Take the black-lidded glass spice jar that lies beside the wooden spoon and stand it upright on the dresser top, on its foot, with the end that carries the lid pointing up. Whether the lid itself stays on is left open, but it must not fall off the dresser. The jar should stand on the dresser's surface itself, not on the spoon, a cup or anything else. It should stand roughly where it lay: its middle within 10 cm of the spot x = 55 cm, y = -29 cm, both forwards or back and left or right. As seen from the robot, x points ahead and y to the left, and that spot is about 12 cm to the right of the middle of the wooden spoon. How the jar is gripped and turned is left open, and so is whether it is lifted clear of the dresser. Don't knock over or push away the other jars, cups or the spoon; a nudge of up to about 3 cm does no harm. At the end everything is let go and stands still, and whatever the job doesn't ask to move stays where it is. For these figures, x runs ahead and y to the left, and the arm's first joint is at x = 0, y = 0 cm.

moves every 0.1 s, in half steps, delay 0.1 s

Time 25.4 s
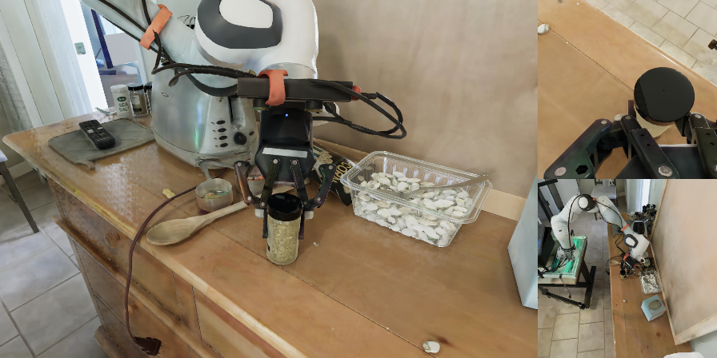C529 R502576343495574433400496503042e394482374

R504490498490506493490
R504496498491506492490
R504500498491506492490
R504506498493504493490
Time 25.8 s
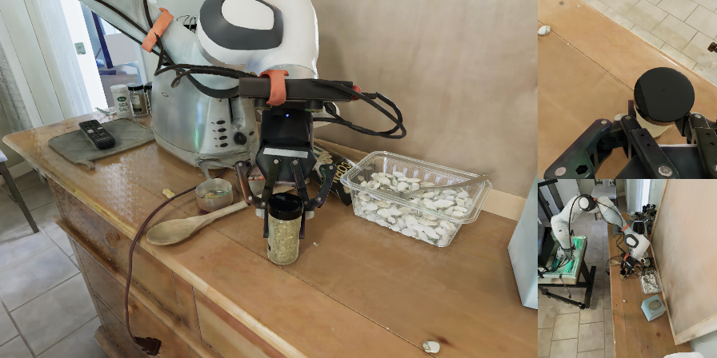C529 R502576343495573432400497503042e394483374

R504506498493504493490
R504506498493504493490
R504506498493504493490
R504506498493504493490
R504506498493504493490
R504506498493504493490
R504506498493504493490
R504506498493504493490
R504504498493504493540
R504502498493504493540
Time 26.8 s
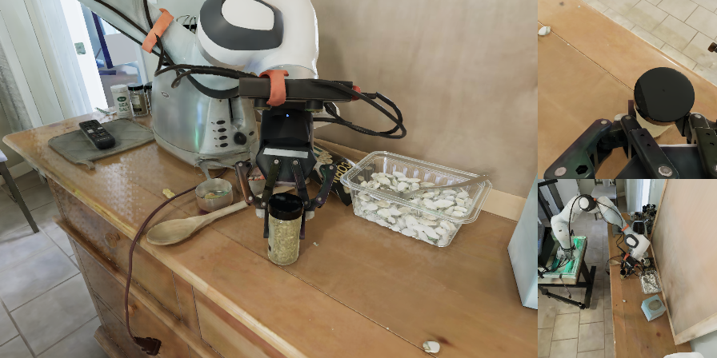C529 R502576343495573432400497503042e394483374

R504500498493504493540
R504498498493504493540
R504482501493504493537
R507464504494504492529
